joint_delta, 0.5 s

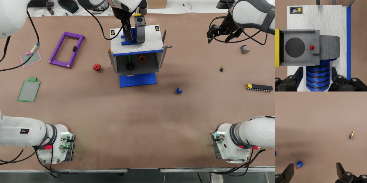R joints 6 -17 9 -129 3 112 15, 444 -389 332, 0 0 -100, 1 -100 0, 83. L joints -4 9 -46 -95 4 114 34, 444 65 400, 3 -14 -99, -99 -13 -2, 58. Camera -51 23 935, 35 0 -94, 0 -100 -1

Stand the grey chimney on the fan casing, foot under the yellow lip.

R479565449515482522423501 L502493497569491427507499
